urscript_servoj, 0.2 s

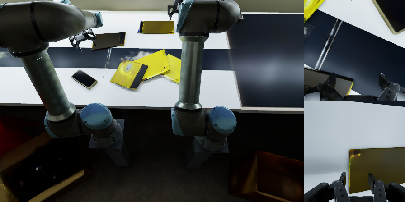R joints 89 -42 61 -109 -78 1, 791 -86 72, 0 22 -97, 3 97 22, 48. L joints 99 -69 107 -128 -98 -15, 532 448 67, 0 -13 -99, -43 90 -12, 88. Camera -338 1 970, 49 3 -87, 4 -100 -2
servoj([1.5478, -0.7296, 1.0573, -1.9066, -1.3535, 0.0226]) # right
rq_move(114) # right
servoj([1.7303, -1.2106, 1.8696, -2.2263, -1.7105, -0.2661]) # left
rq_move(0) # left

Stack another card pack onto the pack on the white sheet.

rq_move(115) # right
servoj([1.7312, -1.0432, 1.6496, -2.1596, -1.7646, -0.0328]) # left
